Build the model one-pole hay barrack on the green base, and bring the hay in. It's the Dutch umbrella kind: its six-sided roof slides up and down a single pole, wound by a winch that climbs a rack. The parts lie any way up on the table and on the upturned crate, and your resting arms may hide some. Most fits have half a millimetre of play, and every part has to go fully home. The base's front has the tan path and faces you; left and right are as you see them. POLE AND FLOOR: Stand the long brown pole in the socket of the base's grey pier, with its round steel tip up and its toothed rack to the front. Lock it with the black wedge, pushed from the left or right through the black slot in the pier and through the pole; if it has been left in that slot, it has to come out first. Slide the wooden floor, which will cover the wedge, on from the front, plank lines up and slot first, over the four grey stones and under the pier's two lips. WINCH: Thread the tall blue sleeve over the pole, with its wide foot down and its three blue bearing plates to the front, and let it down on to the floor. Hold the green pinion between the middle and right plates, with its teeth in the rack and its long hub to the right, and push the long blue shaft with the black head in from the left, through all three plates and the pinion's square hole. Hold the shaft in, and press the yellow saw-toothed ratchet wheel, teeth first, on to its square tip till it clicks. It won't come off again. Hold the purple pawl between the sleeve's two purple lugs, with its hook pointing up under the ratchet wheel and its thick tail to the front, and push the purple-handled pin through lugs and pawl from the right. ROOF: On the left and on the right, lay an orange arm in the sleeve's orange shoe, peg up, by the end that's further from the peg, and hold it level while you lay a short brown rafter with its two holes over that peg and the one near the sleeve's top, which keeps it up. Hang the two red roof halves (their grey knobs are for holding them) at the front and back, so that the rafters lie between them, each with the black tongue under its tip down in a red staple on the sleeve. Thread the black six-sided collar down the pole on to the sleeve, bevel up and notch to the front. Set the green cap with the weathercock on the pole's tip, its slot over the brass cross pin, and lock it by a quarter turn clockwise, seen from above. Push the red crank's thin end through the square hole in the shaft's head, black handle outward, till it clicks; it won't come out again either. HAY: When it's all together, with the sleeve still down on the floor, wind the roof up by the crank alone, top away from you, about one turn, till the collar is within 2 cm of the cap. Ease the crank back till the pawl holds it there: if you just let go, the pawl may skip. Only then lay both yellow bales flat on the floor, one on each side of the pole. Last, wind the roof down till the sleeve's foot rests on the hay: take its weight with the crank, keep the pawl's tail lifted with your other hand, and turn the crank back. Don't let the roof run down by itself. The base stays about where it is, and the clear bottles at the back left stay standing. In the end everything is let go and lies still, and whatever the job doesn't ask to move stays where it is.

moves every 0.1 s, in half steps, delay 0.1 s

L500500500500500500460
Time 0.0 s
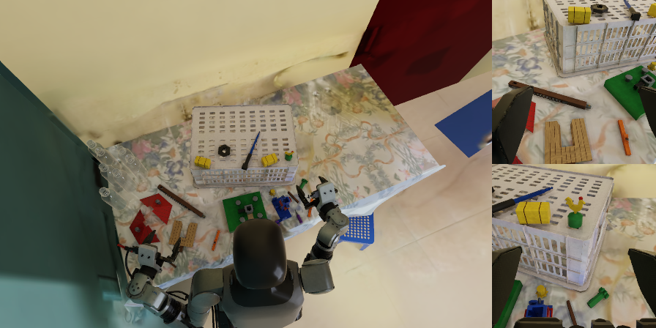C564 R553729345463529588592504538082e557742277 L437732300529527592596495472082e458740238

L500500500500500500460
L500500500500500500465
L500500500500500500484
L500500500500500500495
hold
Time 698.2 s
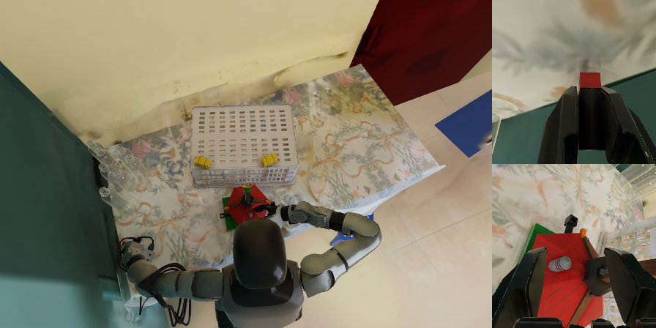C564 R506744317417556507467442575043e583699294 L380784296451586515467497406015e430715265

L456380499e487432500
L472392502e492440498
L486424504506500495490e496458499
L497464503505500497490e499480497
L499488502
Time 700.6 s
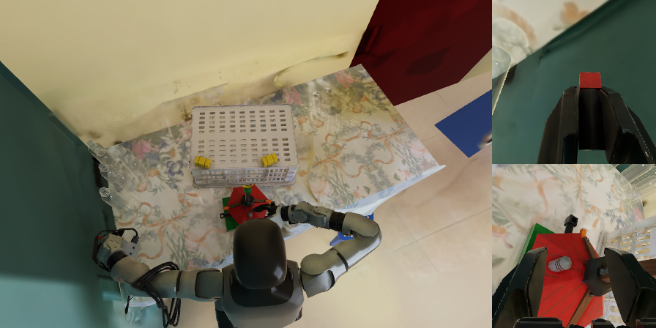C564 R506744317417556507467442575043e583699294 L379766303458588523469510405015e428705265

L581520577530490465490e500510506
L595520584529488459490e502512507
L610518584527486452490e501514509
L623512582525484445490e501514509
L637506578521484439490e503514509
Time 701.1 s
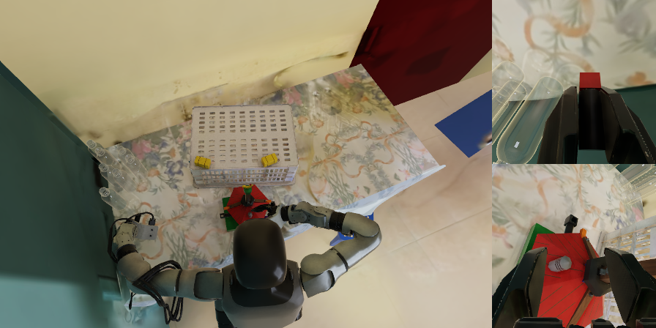C564 R506744317417556507467442575043e583699294 L400771319483592536486534407015e429708267

L650498571516484434490e503514511
L659490562510486428490e503514511
L665482549504490426490e505514512
L668472538498494424490e504514514
L668462525492500424490e505514512
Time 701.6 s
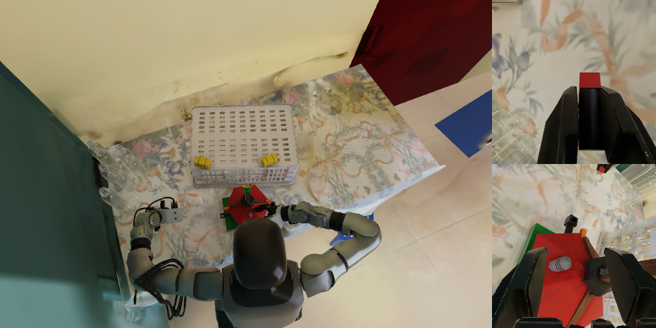C564 R506744317417556507467442575043e583699294 L433771330525588540515538408015e430711269

L663452513488504425490e504514514
L654446502486508429490e505512512
L641440491485510435490e505508512
L628438485485512441490e505508512
L610440482485514447490e505508510
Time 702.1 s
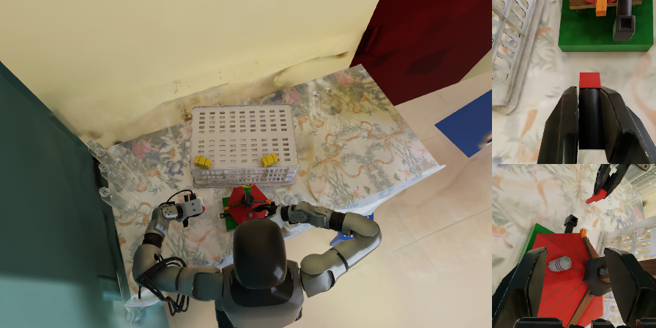C564 R506744317417556507467442575043e583699294 L464761328567569527524515404015e430713271

L591444484488514457490e505508510
L567452487492512466490e503504509
L544464493496508478490e502502507
L525476499500504487490e501502504
L516482503502502492490
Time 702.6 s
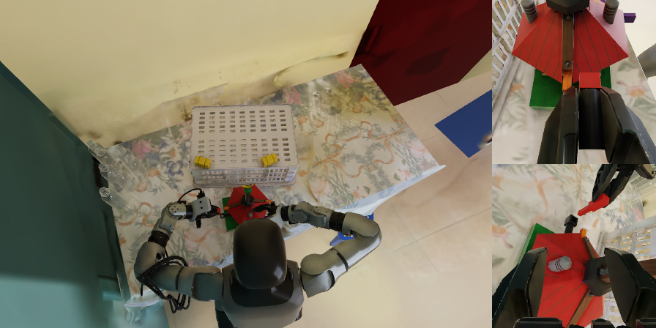C564 R506744317417556507467442575043e583699294 L476755325581556518520502402015e431714273

L511484505504502495490
L510484507504502495490
L508484507504500495490
L508484509506500495490
L508484509506500495490
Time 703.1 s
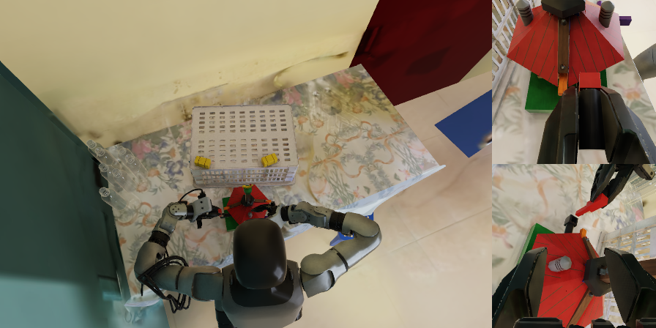C564 R506744317417556507467442575043e583699294 L477755324582555517519501402015e431714273

L508484509506500495490
L508484509506502495490
L508484507506502495490
L508484509506500495490
L505484510506500495490
L506486508506500495490
L506486508506500495490
L508486509505500497490
L505484510
L506486508
L508484509506500495490
L508484509506500495490
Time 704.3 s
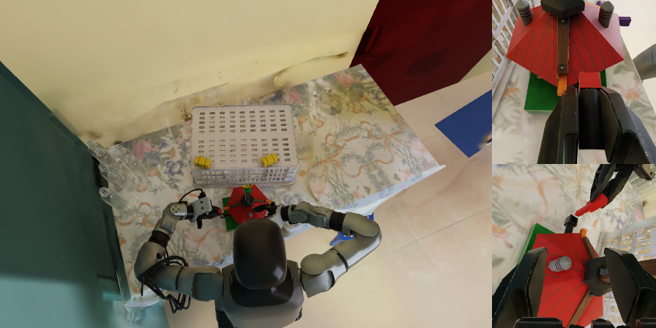C564 R506744317417556507467442575043e583699294 L477755324582555516519501402014e431715272

L508484509506502495490
L508484509506502495490
L508484509506500495490
L505484510506500495490
L506484508506500495490
L506490506509502497490e501502498
L510500503518502495490e500510492
L510504501523502494490e501512490
L509496505518502495490e500508494
L505488510511502497490
L506490508505500497490
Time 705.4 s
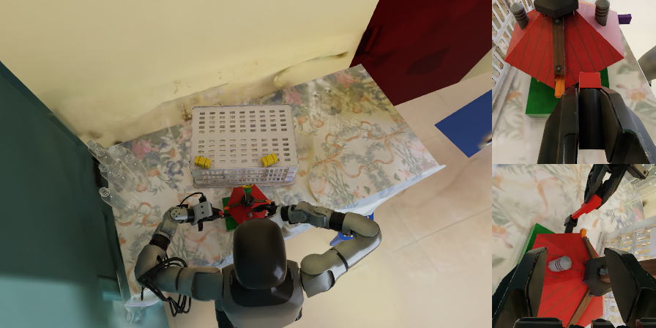C564 R506744317417556507467442575043e583699294 L477757323583553519518508402014e431716271

L506490508505500497490
L506488506505500497490
L506488506505500497490
L506488506505500497490
L505488506
L505490506
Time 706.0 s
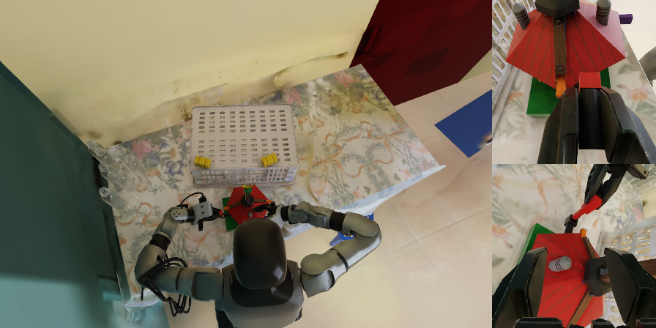C564 R506744317417556507467442575043e583699294 L478757324583553520518509402014e431716271

L506488506
L506488506
L506488506505502497490
L506488506
L506488506
L506488508
L506488508505500497490
L504490508
L505490506
L505490506
L505490506
L503490505
L503490505
L503490505
L505490506
L505490506e501502503
L505494506e500502500
L503494505504500499490e500502500
L503496505e500500500
L503496505
L503496503
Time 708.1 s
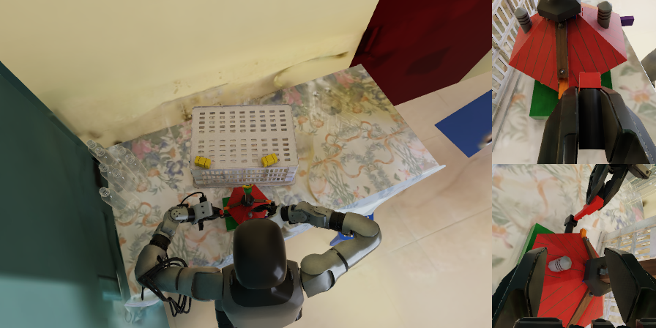C564 R506744317417556507467442575043e583699294 L478756324583552521518511402014e431716271

L501496503
L501496503
L501498503
L501498503
L501498503
L501498503
L502498501
L501498503
L503498503
L501498503
hold
L500500500
L501502498
L501506498
L500508500
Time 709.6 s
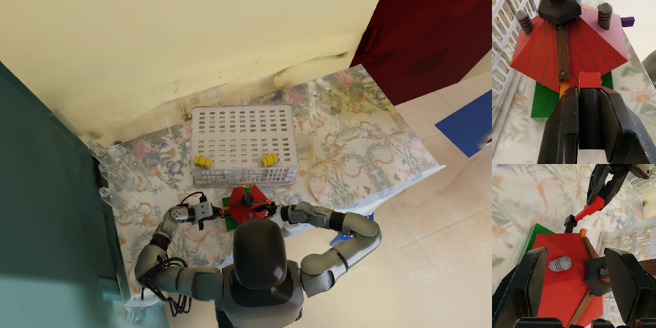C564 R506744317417556507467442575043e583699294 L478756324583552521518512402014e431716271

L500510500
L500510500
L500510500
L500510500
L500510500
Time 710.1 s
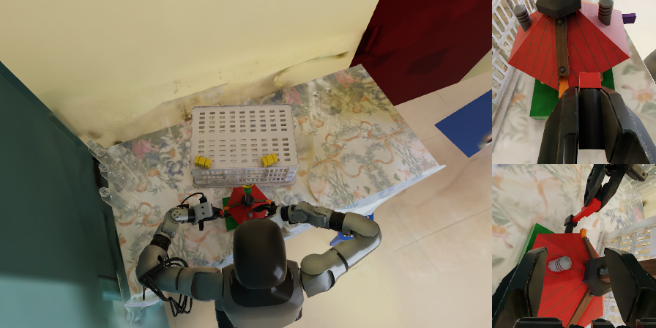C564 R506744317417556507467442575043e583699294 L478758324583552521518512402014e432717271

L500512500
L500508500
L500506500
L500504500
L500504500
